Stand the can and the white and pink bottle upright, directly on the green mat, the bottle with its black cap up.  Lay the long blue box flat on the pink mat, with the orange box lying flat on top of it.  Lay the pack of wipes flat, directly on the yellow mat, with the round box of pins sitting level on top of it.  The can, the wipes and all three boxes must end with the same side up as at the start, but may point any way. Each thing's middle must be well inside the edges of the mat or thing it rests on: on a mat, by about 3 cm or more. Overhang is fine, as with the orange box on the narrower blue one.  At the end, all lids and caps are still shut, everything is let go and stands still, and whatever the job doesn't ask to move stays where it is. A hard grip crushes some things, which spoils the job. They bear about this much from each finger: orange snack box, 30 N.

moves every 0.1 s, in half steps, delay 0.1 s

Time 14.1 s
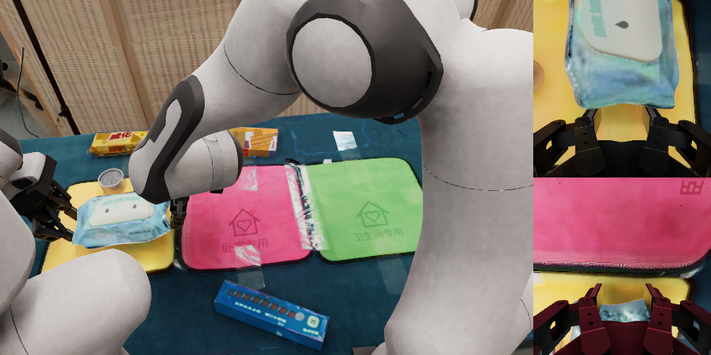C549 R444683382472596496514500401047e524544334 L391683375540591506514500401047e416534315

R471518492 L514520502
R472508495 L518510504
R476506495 L520508504
R476510495 L520512504
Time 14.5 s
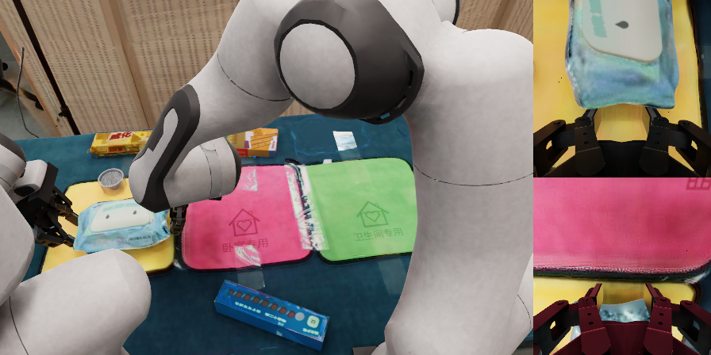C549 R443687382472596496514500401047e521546336 L390687374540591506515500401047e414536319

R476512495 L521514507
R476510497 L521512507
R476504495 L521508507
R476498495 L522502505
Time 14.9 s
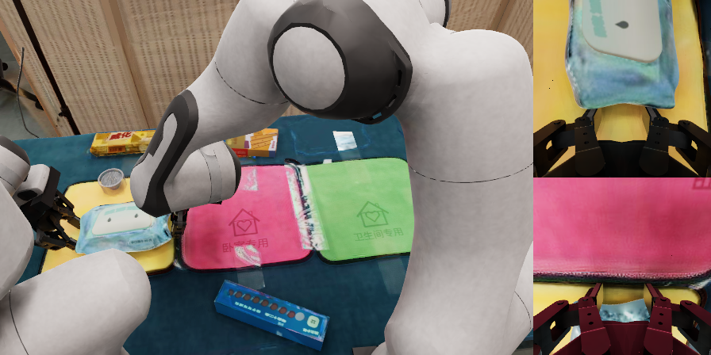C549 R443690382473596496514500401047e520548337 L390690374540591506515500401047e412537321

R476494495 L522498505
R476494495 L522496505
R476494495 L522496505
R476494495 L522496505
R476494495 L522498505
R476494495 L522498505
R476494495 L522498505
R490494497 L508498503
R504494499 L494498501
R516492500 L482496500
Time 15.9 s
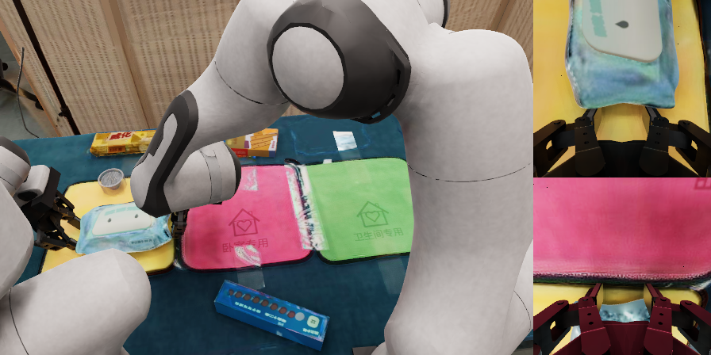C549 R443691382472596496514500401047e520548338 L390690374541591506514500401047e412537321

R524492501 L472496496
R520484501 L476486495
R512478498 L484478496
R516466488498504498500 L482458498
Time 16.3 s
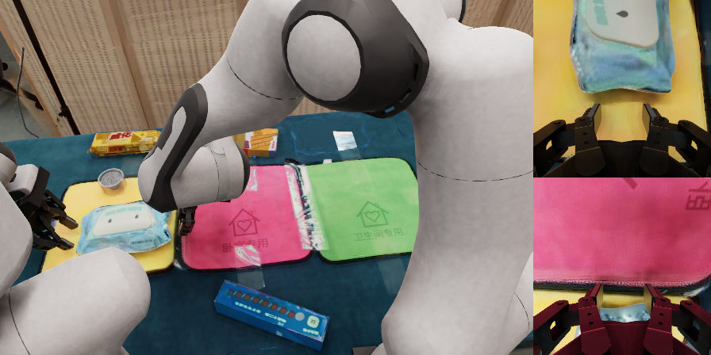C549 R447689382471596496514500401047e523546337 L386689374542590506514500401047e410538321

R523458481497506496500 L478446497
R534460470497508492500 L476450495
R539464461496510487500 L481460494
R542478451496512485500 L492484497
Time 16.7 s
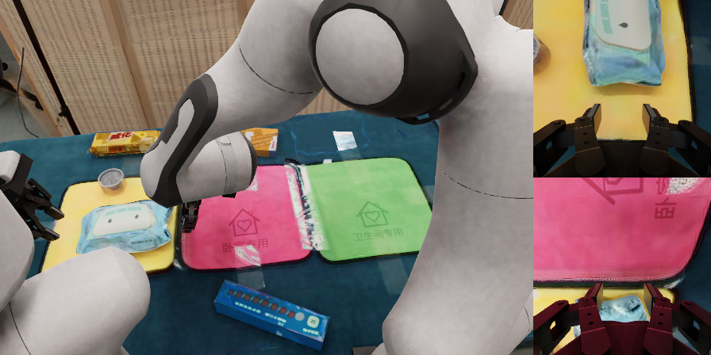C549 R452680377475597496509498400047e529539329 L381679373542590506514500401047e413534315

R543484447496514483500 L498494498
R543488445498516484538
R543486445498516484538
R543484445498516484535
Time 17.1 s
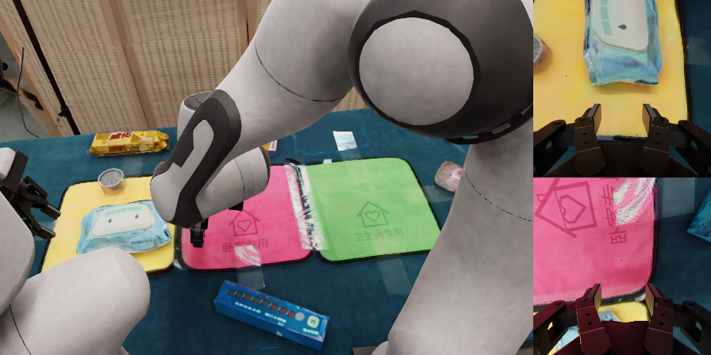C549 R461677366485599495498495400054e534534319 L381677373542590506514500401047e414534313

R543486445498514484526
R543486447498514484518
R543486445498516484509
R541486447500516486500
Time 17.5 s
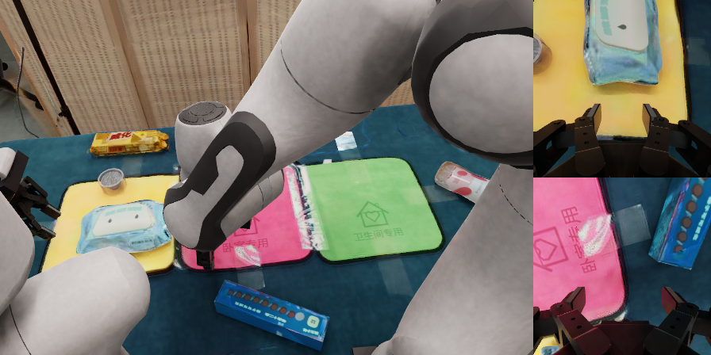C549 R470674354496600494486494401085e540531310 L381677373542590506514499401047e414534313

R539486448502514486500
R541488447500514484500
R539486450500514484500
R522490469501508492500
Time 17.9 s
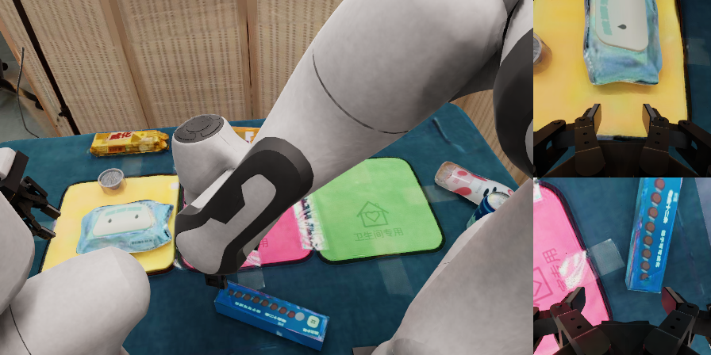C549 R479672343506600494475495403085e547529302 L381677373542590505514499401047e414534313

R519492474501506494500
R521494476499508492500
R520492472501508492500
R511492477501506494500
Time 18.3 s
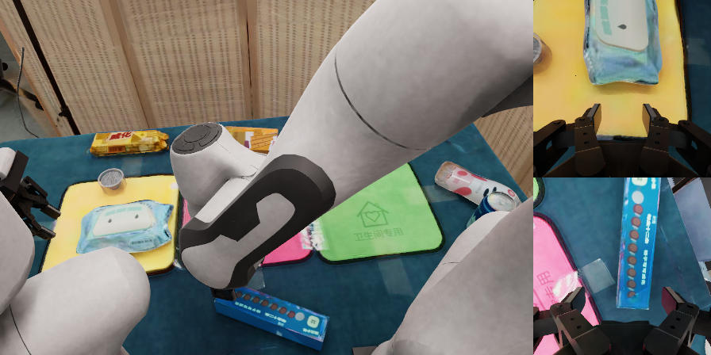C549 R483671338511599493470497405085e551529297 L381677373542590505514499401047e414534313

R512496481501504496500
R510496487501504496500
R507494489501504496500
R508494487
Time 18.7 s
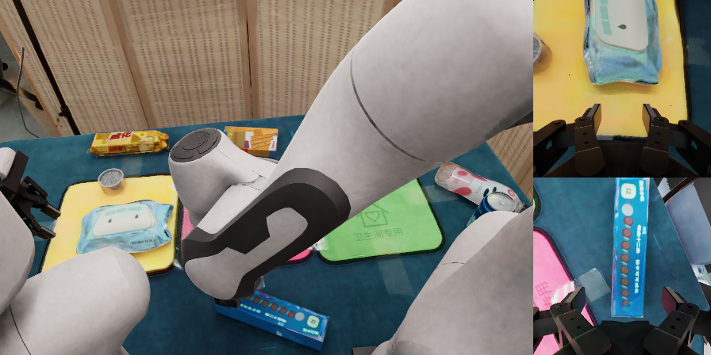C549 R486669334514599494466499406085e554529294 L381677373542590505514499401047e414534313

R506496487501504496500
R508496487
R503498490
hold
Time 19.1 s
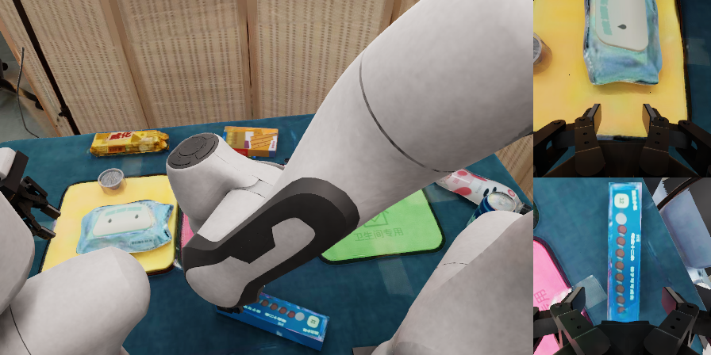C549 R488669332516599494465500406085e555529292 L381677373542590505514499401047e414534313

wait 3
R500506500
R502514500
R506536499500502500500
R508550499
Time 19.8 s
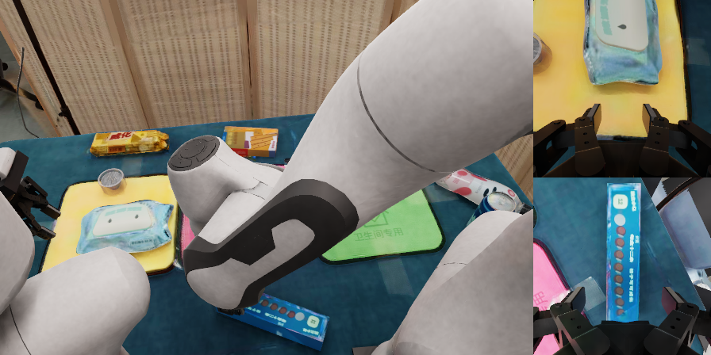C549 R488671331516598493464500407085e554529294 L381677373542590505514499401047e414534313

R510558497
R506550499
R504536501
R502528500
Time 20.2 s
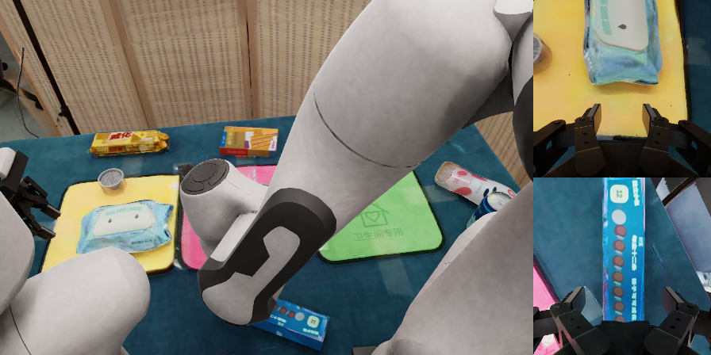C549 R490681331516598493464500407085e546529300 L381677373542590505514499401047e414534313

R502524500
R502522498
R502520498
R502516500
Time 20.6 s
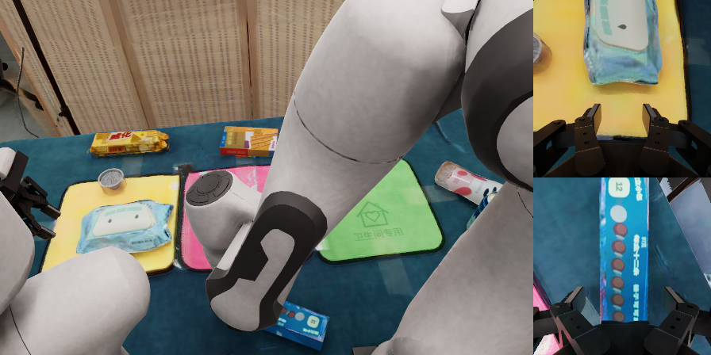C549 R491685330516598493464500407085e542530304 L381677373542590505514499401047e414534313

R502512500
R502512500
R500512500
R500514500
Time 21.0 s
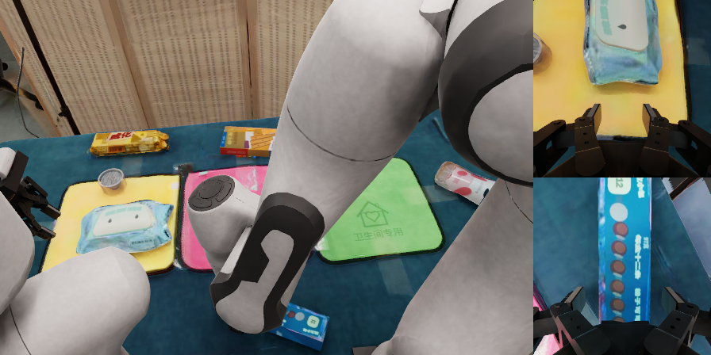C549 R491688330516598494464500407085e539531307 L381677373542590505514499401047e414534313

R500510500
hold
hold
hold
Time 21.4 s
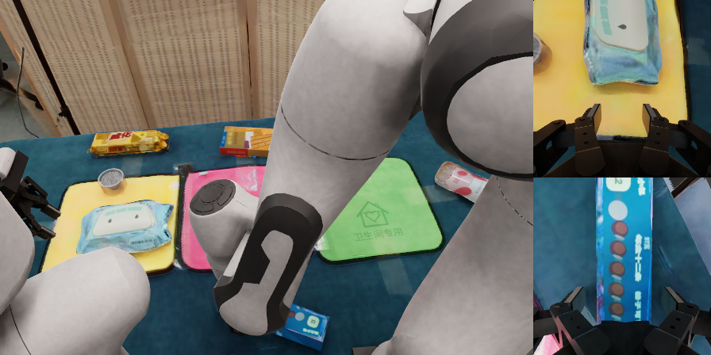C549 R491690330516598494464500407085e538531309 L381677373542590505514499401047e414534313

R500500502500500500460
R500498500500500500460
R500500500500500500460
R500500500500500500460
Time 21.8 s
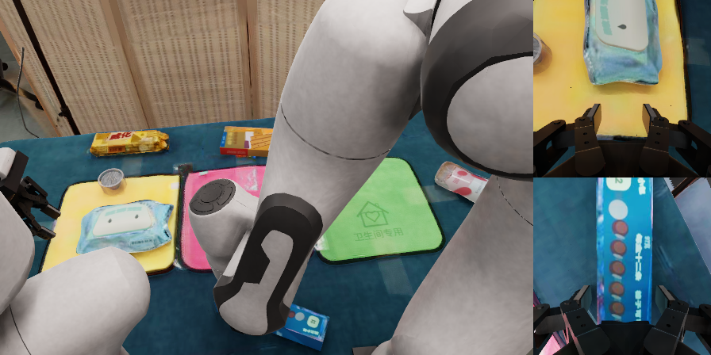C549 R491690330516599494464500407067e538531309 L381677373542590505514499401047e414534313

R500498500500500500460
R500496500500500500460
R500494500500500500460
R502494498500500500460
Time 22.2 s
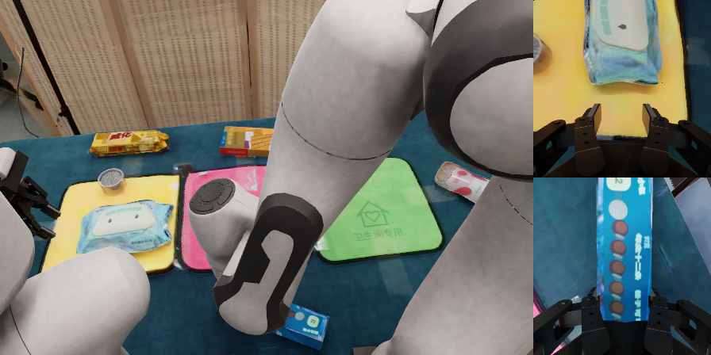C549 R491689330516599494463500407041e538531308 L381677373542590505514499401047e414534313

R500482500500500500460
R500474502500500500460
R497458512
R494450519
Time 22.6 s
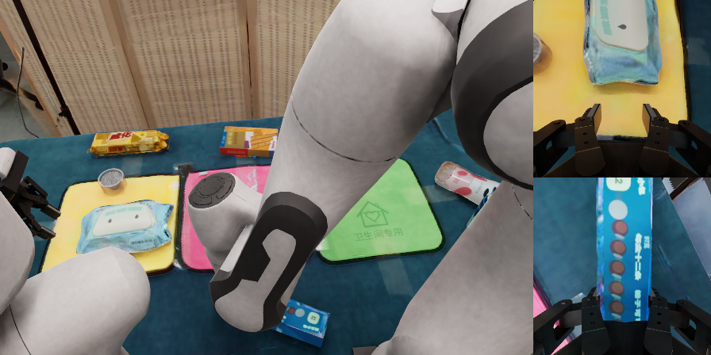C549 R491686331516599494463500407041e542530305 L381677373542590505514499401047e414534313

R490454535
R486464549
R484484562
R481494568
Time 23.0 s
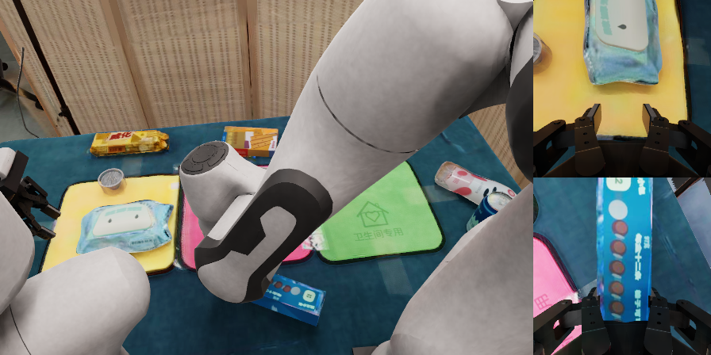C549 R489677339515599494463500407041e546529301 L381677373542590505514499401047e414534313

R479500568
R480500566
R480498566
R480500564
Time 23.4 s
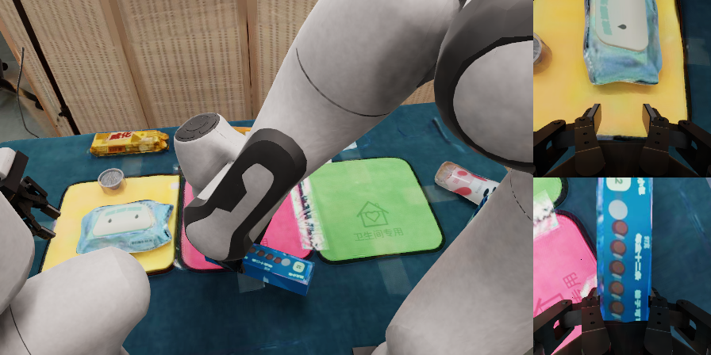C549 R485677353515599494463500407041e542531309 L381677373542590505514499401047e414534313

R480502566
R480500566
R480500566
R480500566
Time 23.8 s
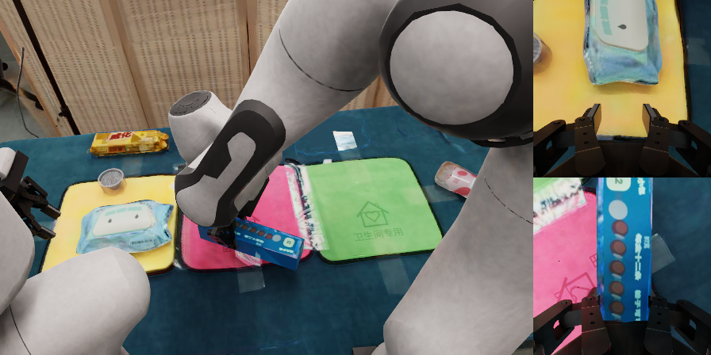C549 R481677367515599494463500407041e537533318 L381677373542590505514499401047e414534313

R479502568
R479502568
R483510558
R486518547
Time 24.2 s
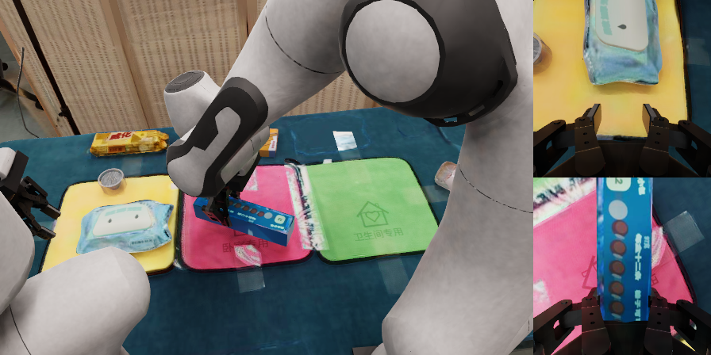C549 R477677379515599494463500407041e534536325 L381677373542590505514499401047e414534313

R493516525
R494520515
R497522510
R495526511
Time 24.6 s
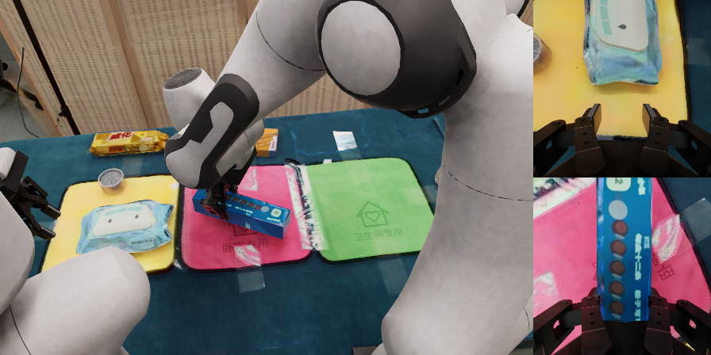C549 R475681386516599494463500407041e531540331 L381677373542590505514499401047e414534313

R497520510
R497512506
R498512500
R498516500
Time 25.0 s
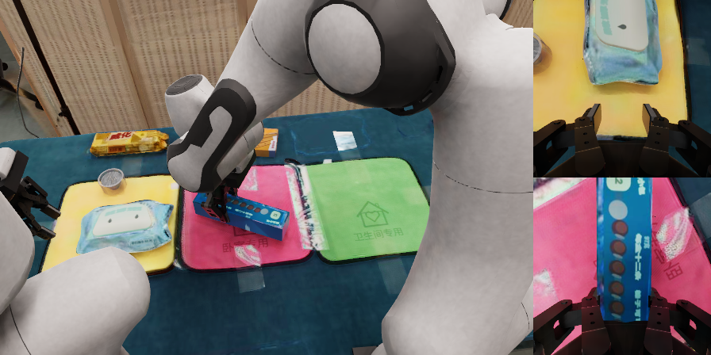C549 R475684387516599494463500407041e529542334 L381677373542590505514499401047e414534313

R498518502
R499514504
R499510504
R498506502
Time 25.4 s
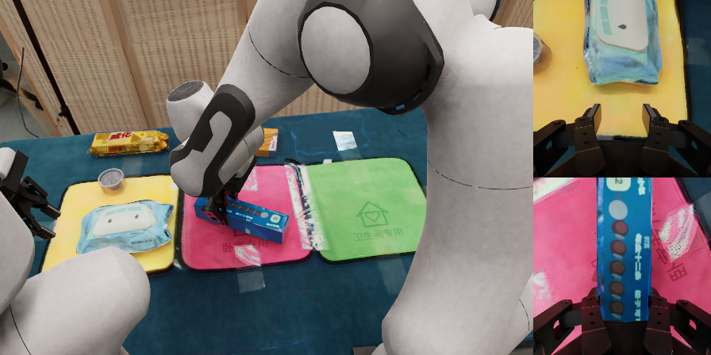C549 R475688387516599494463500407041e528543336 L381677373542590505514499401047e414534313

hold
hold
hold
hold
R500500500500500500535
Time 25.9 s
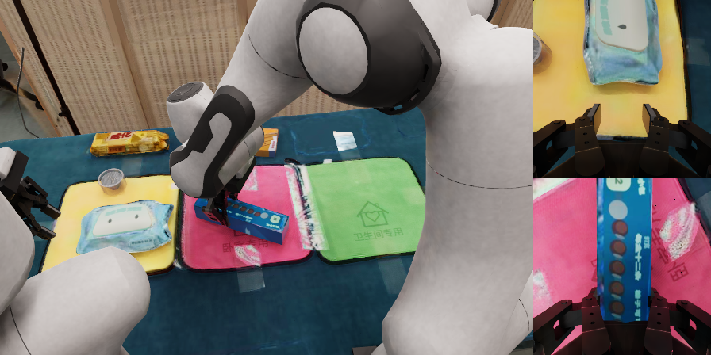C549 R475688387516599494463500407041e528543336 L381677373542590505514499401047e414534313

R500500500500500500535
R500498500500500500535
R500496500500500500527 L500500502
R498484500500500500519 L507496507
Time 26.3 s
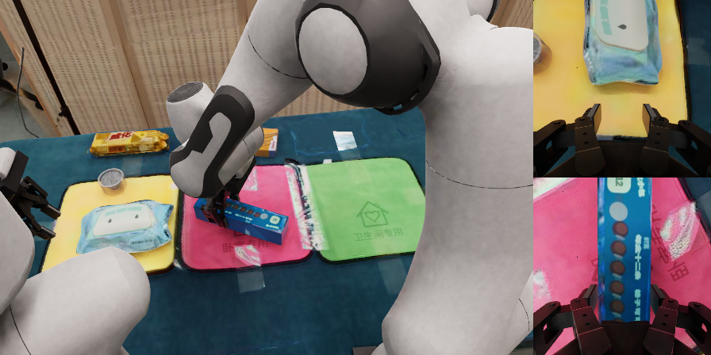C549 R474688387516599494463500407062e528543336 L381677373542590505514499401047e414534313

R496470501498500500510 L512492514502502502500
R497446510 L528482530
R500434518499498504500 L539474541501502504500
R504440519 L540476537
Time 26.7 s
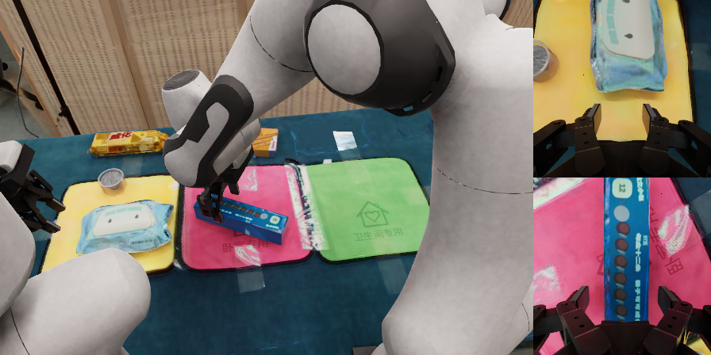C549 R473681389516599494464500407076e530541333 L384675377541591505513500401047e416533313

R515464526499496506500 L538476537500504502500
R522482535499494508500 L538476537
R532494552500494512470 L547472546500504502500
R537500555500494514470 L549472546
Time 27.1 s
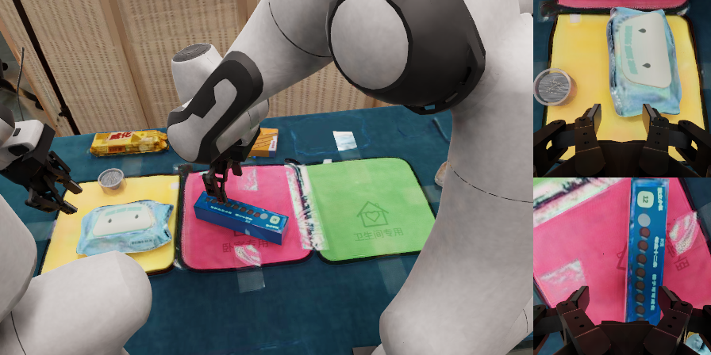C549 R476673395512599495466499406076e533539331 L391670384541591504510500401047e419532312

R534506553500492514474 L545478544499502504500
R533508555500492514483 L543482546499504504500
R533508557502492514492 L546488548
R533506557502492514500 L546494550500504502500
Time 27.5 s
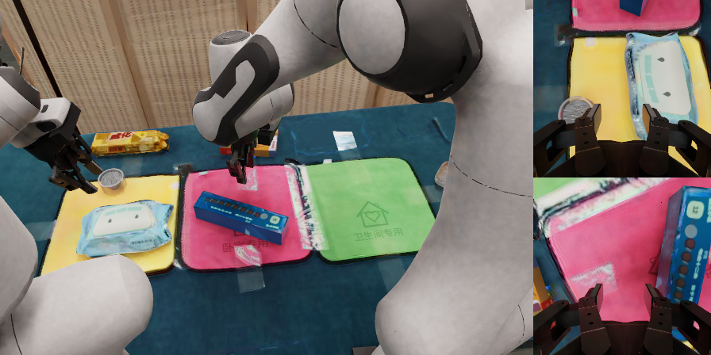C549 R484674409502600497472497404046e537539335 L403665395539592503507500400047e422532313

R533506557502492514500 L546500550500504502500
R533506557502494514500 L546502552499502504500
R533506559502494514500 L548500552501502504500
R531508556502492512500 L546500550501504504500
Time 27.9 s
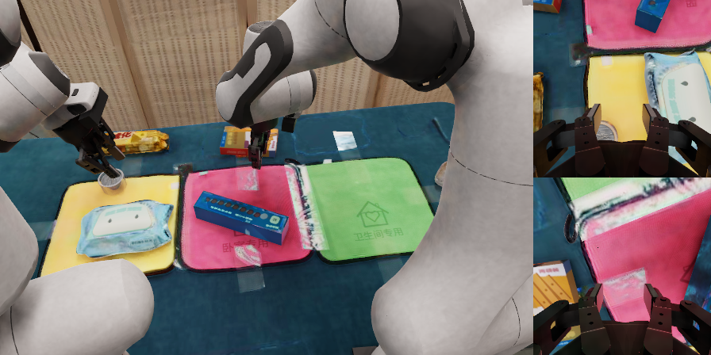C549 R492675421492600499477497403046e541541340 L413665406537593502504500400047e423533317

R529506556502492512500 L546500550
R531506556502492514500 L546502552500504502500
R533506557502492514500 L548502552
R533506559504492515500 L548500552499504504500
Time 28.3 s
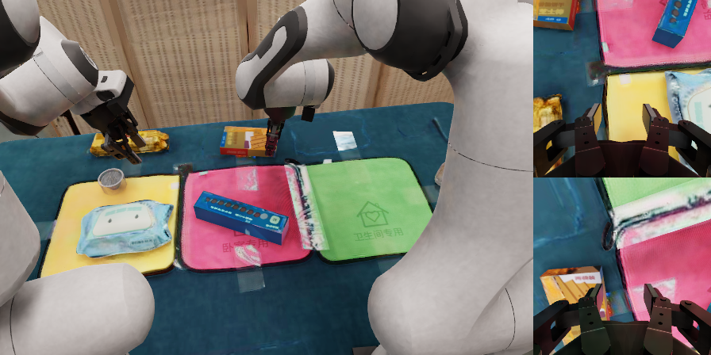C549 R500676433484599501483498402046e545544346 L423665416536593501501501400047e425536323

R529506556504492515500 L546500550
R528504552502494514500 L546500552500504502500
R525504545502494512500 L546504552500504502500
R519502541503494510500 L546504552
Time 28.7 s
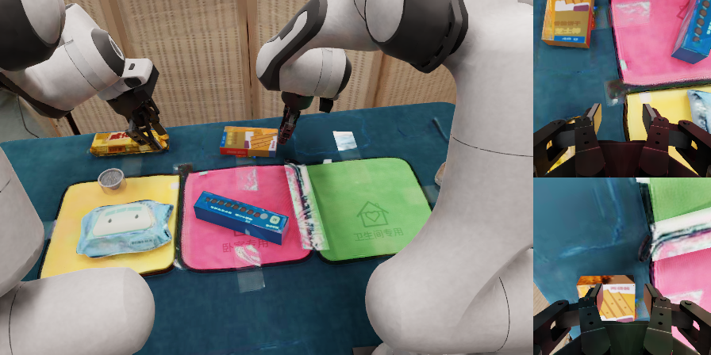C549 R507677445475597503488499401046e550548352 L433665427534594500498501400047e426539330

R507502523501496506500 L548508548499504504500
R503500508 L544512548
L542520548500504502500
L542524550
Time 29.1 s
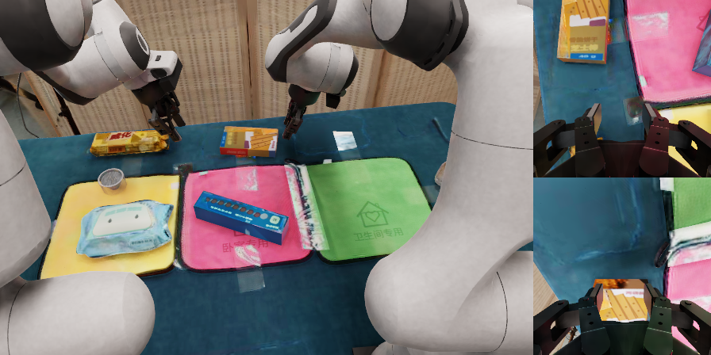C549 R509678449471596503490500401046e552550355 L442667435532595499495500400047e427543337

L544528548500502502500
L543526546499504504500
L527514530
L519510525
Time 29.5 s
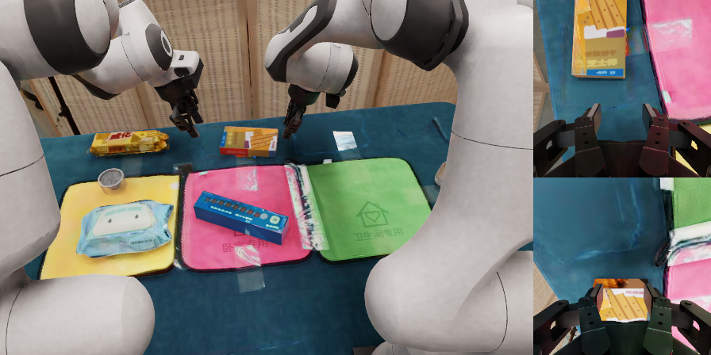C549 R509678449471596503490500401046e552550355 L452673446530595497492500400047e429550346

L515510522
L521514527500502500500
L522514521
L514506516500502502500
